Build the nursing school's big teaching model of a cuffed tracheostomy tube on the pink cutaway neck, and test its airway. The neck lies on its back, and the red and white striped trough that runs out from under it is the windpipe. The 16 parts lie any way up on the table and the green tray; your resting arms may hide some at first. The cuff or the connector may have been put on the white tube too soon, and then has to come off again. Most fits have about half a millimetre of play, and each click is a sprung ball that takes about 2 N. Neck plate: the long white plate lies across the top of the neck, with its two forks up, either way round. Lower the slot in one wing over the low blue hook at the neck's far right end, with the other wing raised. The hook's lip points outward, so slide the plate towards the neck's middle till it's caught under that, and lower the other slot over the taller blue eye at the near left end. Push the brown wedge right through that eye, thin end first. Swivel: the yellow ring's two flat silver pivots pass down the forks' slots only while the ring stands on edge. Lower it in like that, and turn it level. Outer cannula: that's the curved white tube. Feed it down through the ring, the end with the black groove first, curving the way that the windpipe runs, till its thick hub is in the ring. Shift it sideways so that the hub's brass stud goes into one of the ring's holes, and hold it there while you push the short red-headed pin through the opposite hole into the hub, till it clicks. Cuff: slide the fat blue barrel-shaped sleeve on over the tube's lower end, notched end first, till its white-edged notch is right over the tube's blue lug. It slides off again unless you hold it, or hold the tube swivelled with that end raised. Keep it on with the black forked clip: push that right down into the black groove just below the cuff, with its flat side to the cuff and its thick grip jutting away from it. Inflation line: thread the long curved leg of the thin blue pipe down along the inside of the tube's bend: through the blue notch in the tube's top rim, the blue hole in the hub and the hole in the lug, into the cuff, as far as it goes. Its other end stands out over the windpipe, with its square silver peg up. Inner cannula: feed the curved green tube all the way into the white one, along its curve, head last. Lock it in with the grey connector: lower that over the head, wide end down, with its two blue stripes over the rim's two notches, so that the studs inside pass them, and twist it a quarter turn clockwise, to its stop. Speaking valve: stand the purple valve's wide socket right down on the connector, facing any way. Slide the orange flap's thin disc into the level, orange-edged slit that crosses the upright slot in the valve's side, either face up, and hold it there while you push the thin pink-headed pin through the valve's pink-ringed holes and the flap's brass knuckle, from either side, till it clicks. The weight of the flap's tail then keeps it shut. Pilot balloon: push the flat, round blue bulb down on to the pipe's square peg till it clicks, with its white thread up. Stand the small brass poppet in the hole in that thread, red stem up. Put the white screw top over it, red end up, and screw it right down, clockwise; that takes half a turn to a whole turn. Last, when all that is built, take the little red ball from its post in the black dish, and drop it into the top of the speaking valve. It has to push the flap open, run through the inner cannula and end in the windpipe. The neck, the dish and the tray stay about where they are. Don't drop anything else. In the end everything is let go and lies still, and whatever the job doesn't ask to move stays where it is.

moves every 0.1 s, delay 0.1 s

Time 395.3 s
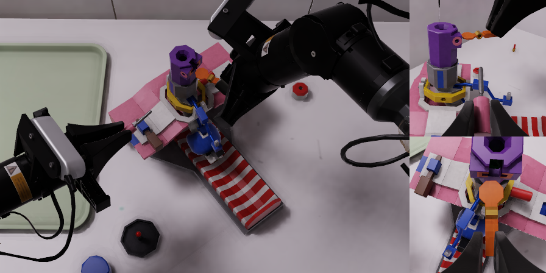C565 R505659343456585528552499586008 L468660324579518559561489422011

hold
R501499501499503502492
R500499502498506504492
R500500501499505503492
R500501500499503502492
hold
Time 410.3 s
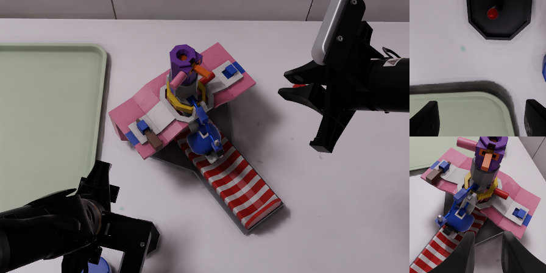C565 R525649337432562538536484592018 L453696304500596528471527408059

L497530456483529514500
L496524463486523511500
L496515477491514507500
L497509487495507505500
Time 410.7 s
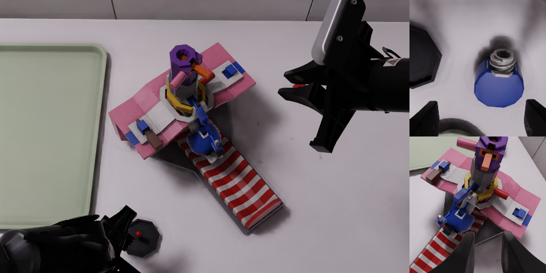C565 R525649337432562538536484592018 L453704292492599513441506419059

L498505493497503503500
L498504494497502502500
L498504495498501502500
L498504495498501502500
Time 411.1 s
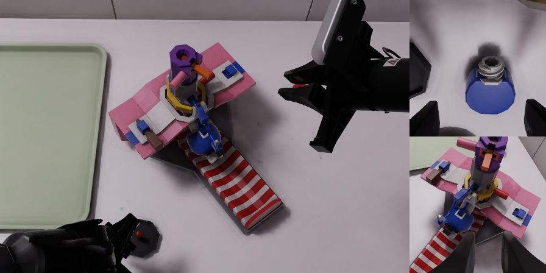C565 R525649337432562538536484592018 L453704291492599511438504422059

L498503496
L498502497
L499501498
L499501499
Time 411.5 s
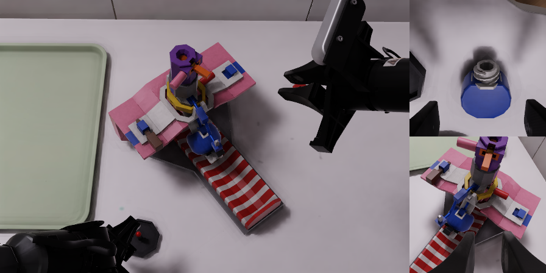C565 R525649337432562538536484592018 L453705290491599510438502422059

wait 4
L498506501
L497511502
L496513503
L498509504
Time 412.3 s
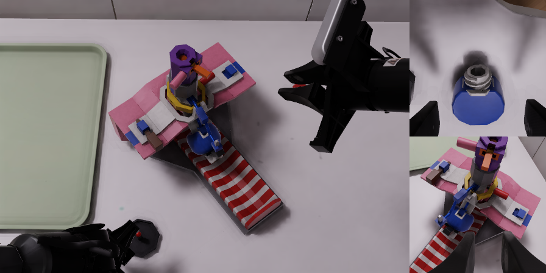C565 R525649337432562538536484592018 L452708289489599509437500422059

L499507504
L498507504
L498508504
L498508504
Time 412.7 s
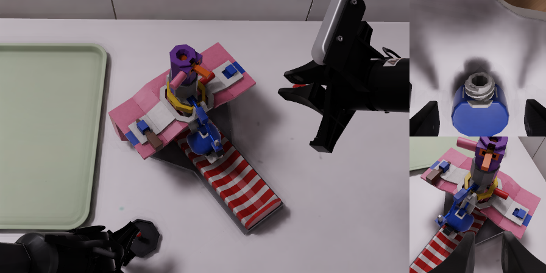C565 R525649337432562538536484592018 L451710290490599509437501423059

L498507504
L498507504
L499505503
L499502503
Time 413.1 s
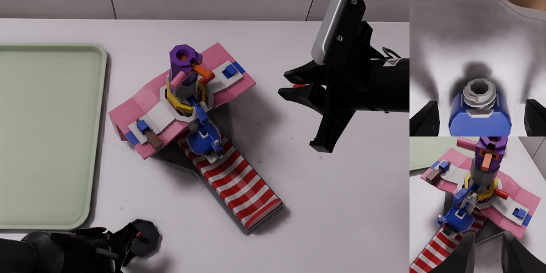C565 R525649337432562538536484592018 L451713290490599509437501423059

L499500503
L499500503
L499500503
L499500503
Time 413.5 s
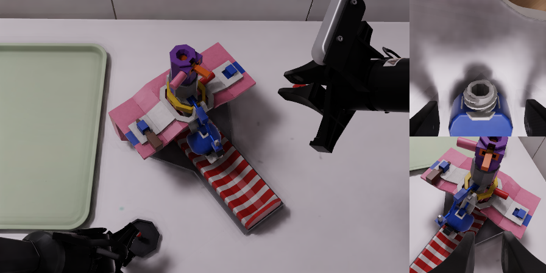C565 R525649337432562538536484592018 L451713290490599509437501423059

hold
hold
hold
hold
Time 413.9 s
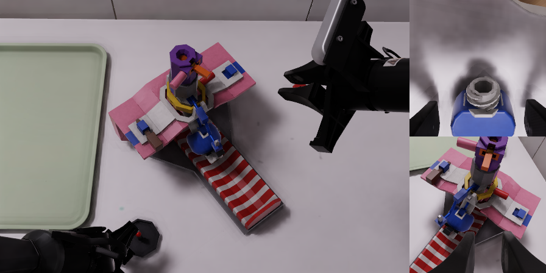C565 R525649337432562538536484592018 L451713291490599510437502422059

hold
L500500499500500501472
L500500500500500501472
L500500500500500500484
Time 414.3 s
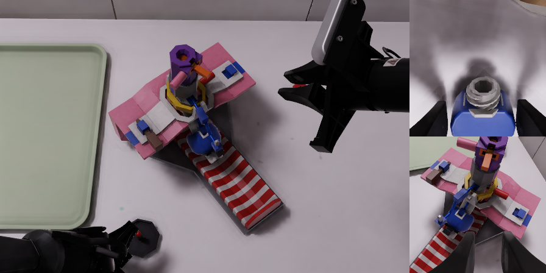C565 R525649337432562538536484592018 L451713291490599510438502422045

L500500500500500500491
L500500500500501500491
L500500500500501500491
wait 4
L500485503501498499490
L500470507502497498490
L504462529509487489490
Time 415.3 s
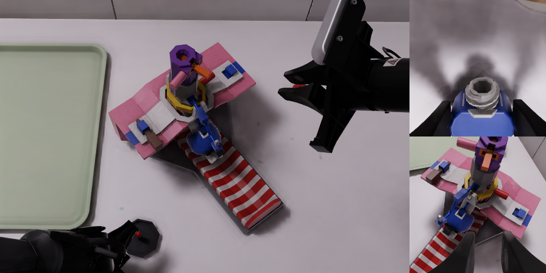C565 R525649337432562538536484592018 L450712291490599511437502422042

L508461550516476481490
L517463556519469472490
L526464553520468466490
L542465540517471461490
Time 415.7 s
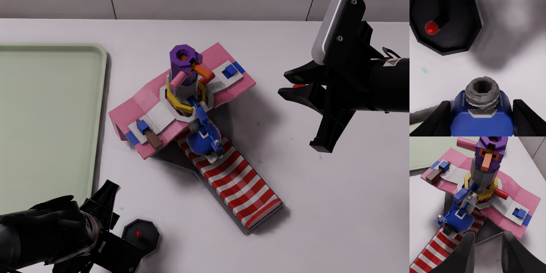C565 R525649337432562538536484592018 L452701304504597524461524411042

L553466529513474457490
L562463517508480452490
L567460509505485448490
L557454514505489452490
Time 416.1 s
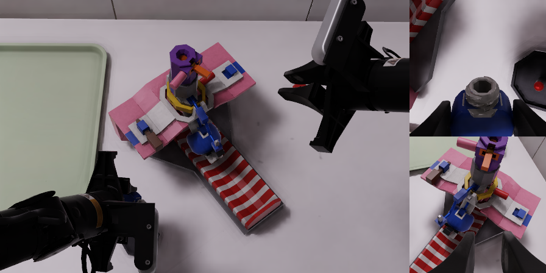C565 R525649337432562538536484592018 L467694312537583542503544410042

L542458514502492461490
L539449519500494459490
L538443528497494454490
L540436537494492449490
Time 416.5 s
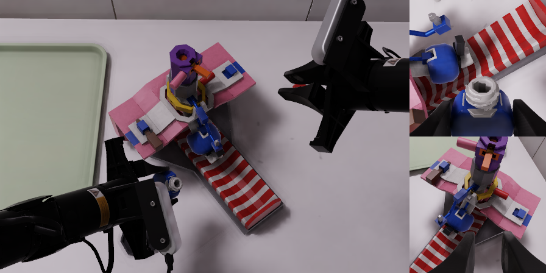C565 R525649337432562538536484592018 L480685315561563548528540413042

L540450539489494452490
L539466537485498458490
L528487526488500471490
L518501515493501482490
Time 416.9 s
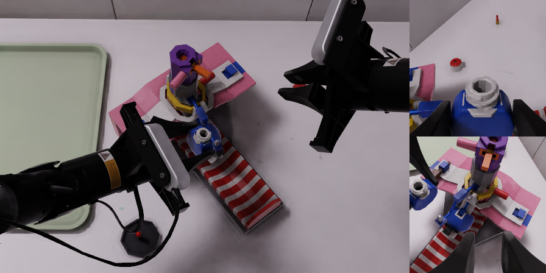C565 R525649337432562538536484592018 L494672328582531548549505413042

L509500507498500490490
L505494506501499494490
L503489506502499496490
L502489505502499496490
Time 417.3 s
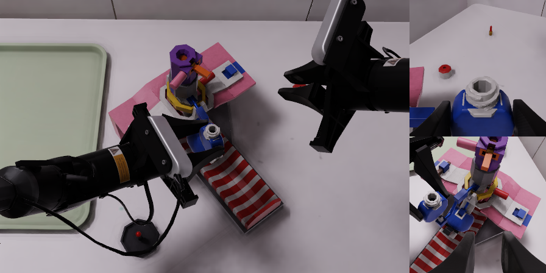C565 R525649337432562538536484592018 L497675330585526546549496413042

L502489505502499496490
L503489505503500496490
L502491504502500497490
L501494503
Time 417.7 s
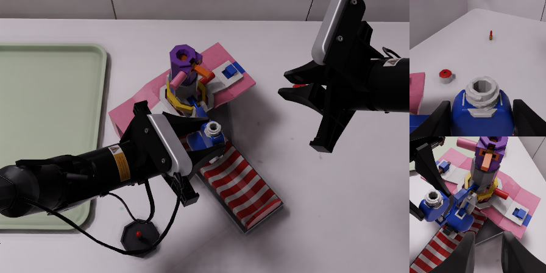C565 R525649337432562538536484592018 L497674330585524546548496413042

L500497502
hold
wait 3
L502502499500498499490
L503504499501496498490
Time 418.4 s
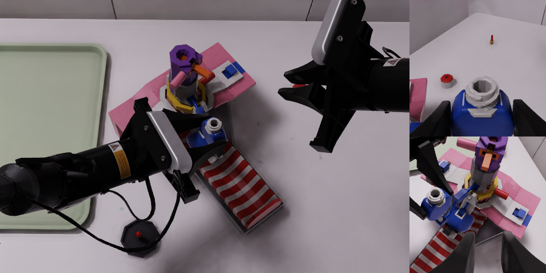C565 R525649337432562538536484592018 L497673331585522547549496413042

L502504498501497499490
L501506496
L501506496
L501506495
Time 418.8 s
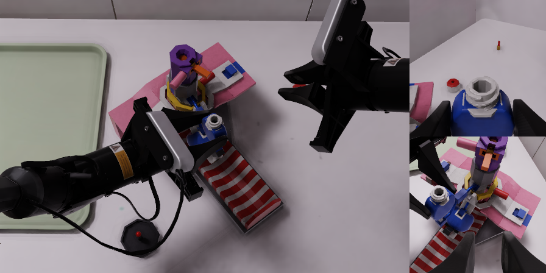C565 R525649337432562538536484592018 L498672332584520551552496415042

L501506495
L501505495
L501504496
L501503498
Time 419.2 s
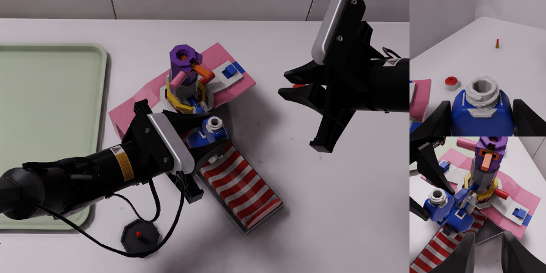C565 R525649337432562538536484592018 L498673331584520550552496415042

L500502499
hold
hold
hold
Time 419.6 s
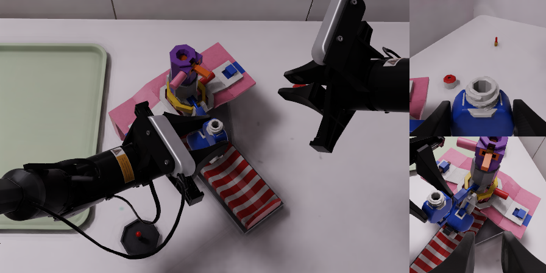C565 R525649337432562538536484592018 L498674331584521550552496414042

hold
L499500501
L499501501
L499502501
L499503501
L499503501
L499502501
L499502501
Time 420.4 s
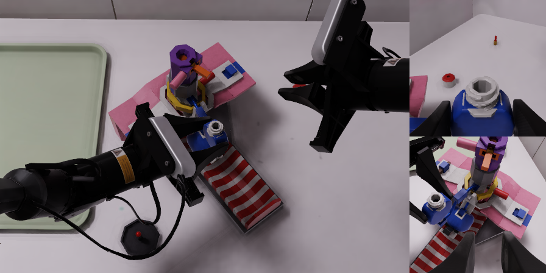C565 R525649337432562538536484592018 L498675331584521549551496414042

L499504501
L499505501
L499506501
L498507501
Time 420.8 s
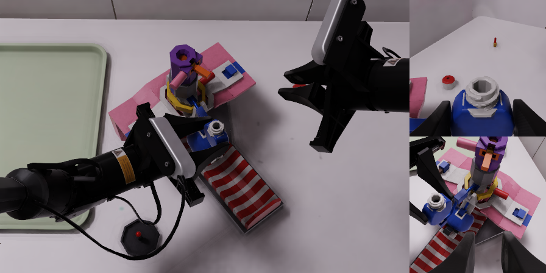C565 R525649337432562538536484592018 L499675331585520549551496414042

L498508501
L498509500
L498511500
L498511500
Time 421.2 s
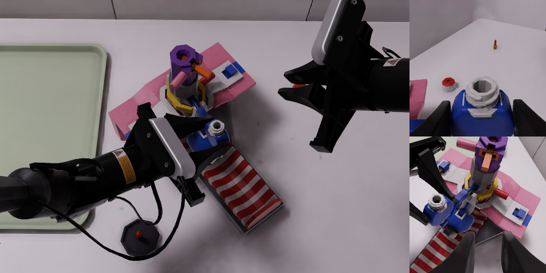C565 R525649337432562538536484592018 L499675331585518549551496414042

L497510500
L497510500498499502490
L497510500497499502490
L497510500497499503490
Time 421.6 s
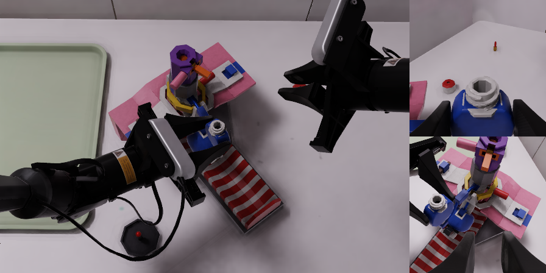C565 R525649337432562538536484592018 L499675331585517550551496414042

L497510500498499503490
L497510500498499503490
L500500500500500500490
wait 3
L501496500501500499490
L502492499501501498490
L502491500502500498490
L502490501
L503491501502498498490
L503492501501497498490
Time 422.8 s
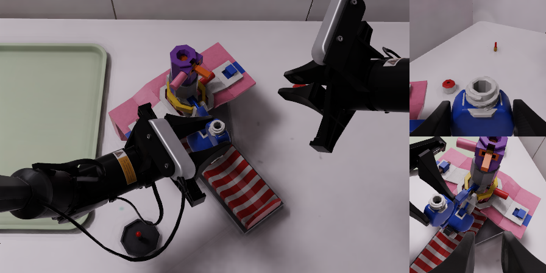C565 R525649337432562538536484592018 L499675331585517550551496414042

L503492501501498498490
L502492500
L502492500
L502492500
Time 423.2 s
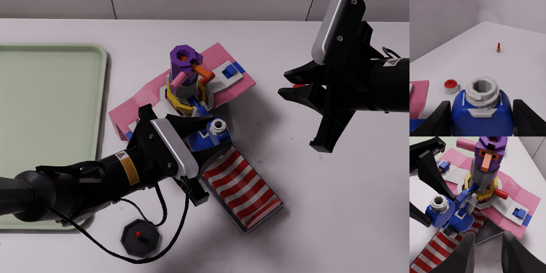C565 R525649337432562538536484592018 L500675331584517552553495416042

L502492500
L501492500
L501493500
L502493500
L502493500
L501494500
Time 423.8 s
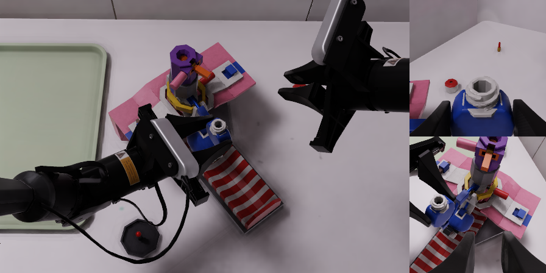C565 R525649337432562538536484592018 L499675331584517552554496416042

L501494500
L502495500
L502496500
L501496500
L501496500
L501497500
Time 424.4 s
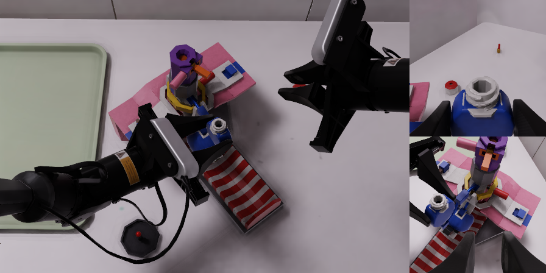C565 R525649337432562538536484592018 L500674331584517552553496416042

hold
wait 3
L501501501
L502502501
L501502501
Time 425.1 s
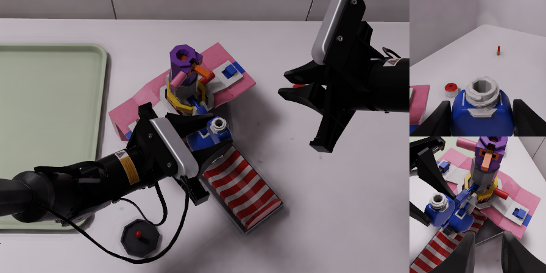C565 R525649337432562538536484592018 L500673331584516552553496415042

L501504501
L500505501
L500505501
L500506501
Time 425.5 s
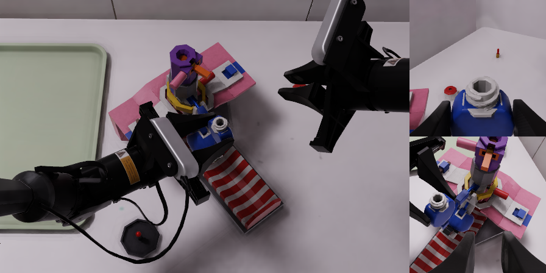C565 R525649337432562538536484592018 L500673331584514552553496415042

L500506501
L500505501
L500503501
hold
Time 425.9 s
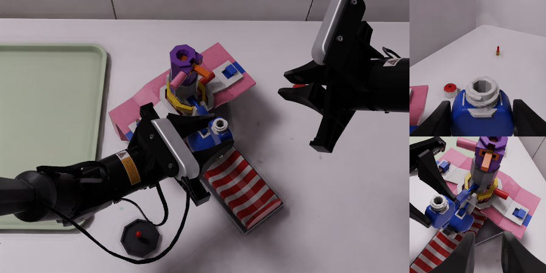C565 R525649337432562538536484592018 L500674331584515552553496415042

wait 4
L499501500
L499502500
L499503500
L499504500
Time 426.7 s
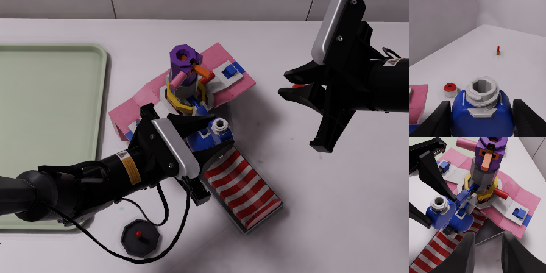C565 R525649337432562538536484592018 L500674332584515552553496415042

L499504500
L499505500
L499505500
L498506500
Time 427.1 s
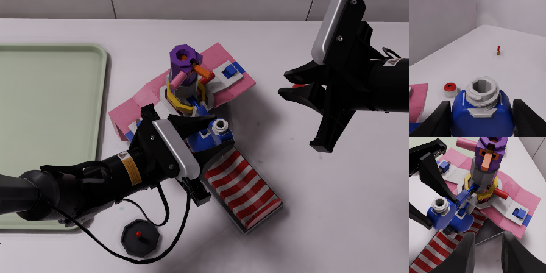C565 R525649337432562538536484592018 L500675332584515552553496415042

L498507499
L498508499
L498510499
L497510498
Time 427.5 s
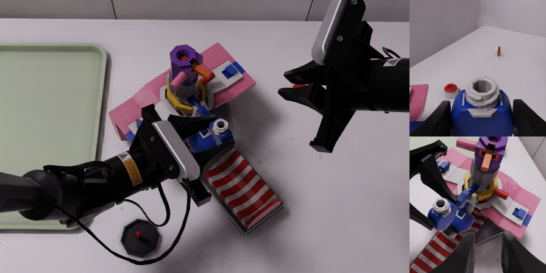C565 R525649337432562538536484592018 L501676332584514552553496415042

L497511498
L497508498
L497508497
L497508497
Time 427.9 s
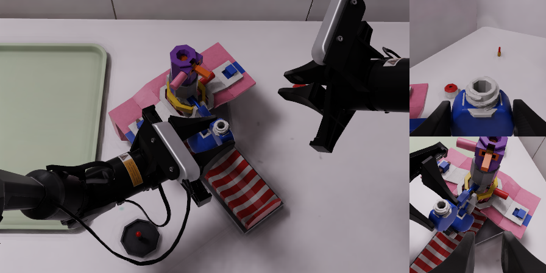C565 R525649337432562538536484592018 L501676332584513552553497415042

L497508497
L497508497
L497508497
L497508498
L497507498
L498506498
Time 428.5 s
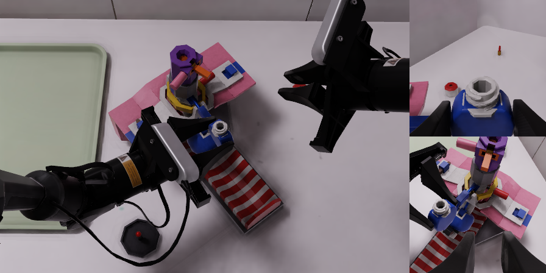C565 R525649337432562538536484592018 L500677332584513552553496415042

L499505499
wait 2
L500502500
L499504500
L499504500
L498505499
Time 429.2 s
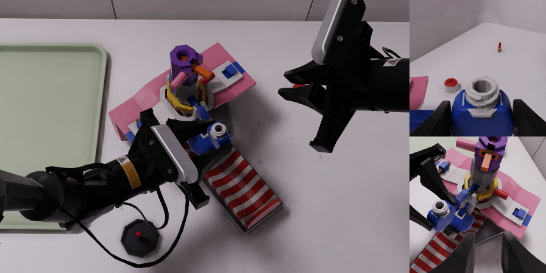C565 R525649337432562538536484592018 L500678332584514552553496416042

L498506499
L498507499
L498507499
L498507499
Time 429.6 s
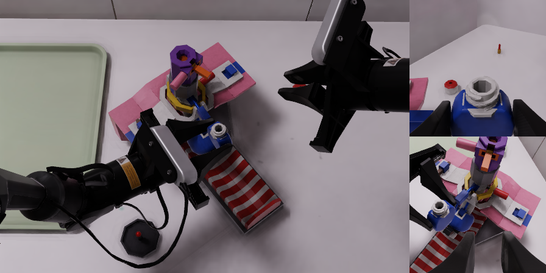C565 R525649337432562538536484592018 L500678332584513552553496415042

L498507499
L498507499
L498507499
L499506499
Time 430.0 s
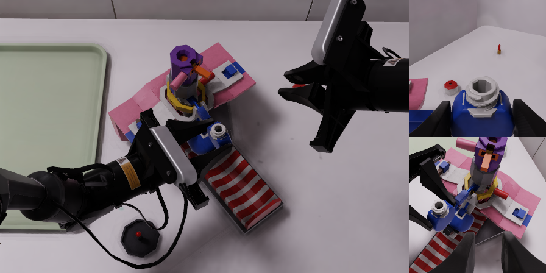C565 R525649337432562538536484592018 L500678332584513552553497415042

L499506499
L499506499
L500500500500500500514
L501495501502500499511
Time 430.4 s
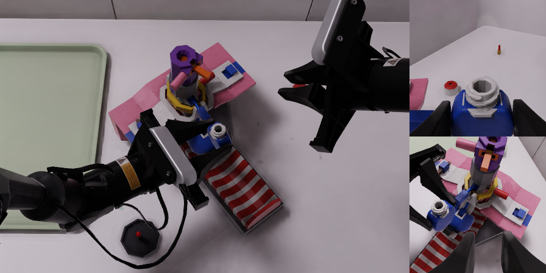C565 R525649337432562538536484592018 L500678332584513552553497415043

L498494499502500499506
L497483500505500496500
L497481500505500495500
L497478500506500495500
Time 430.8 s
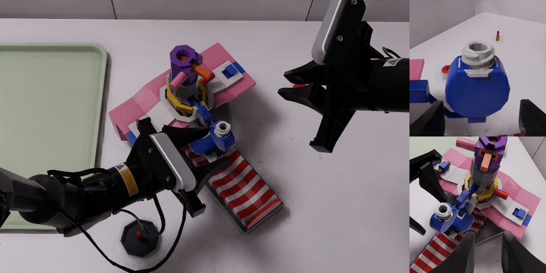C565 R525649337432562538536484592018 L498683330584518552553495415051

L497475500506500494500
L495474500506500494500
L495473500507500494500
L498473502507500494500
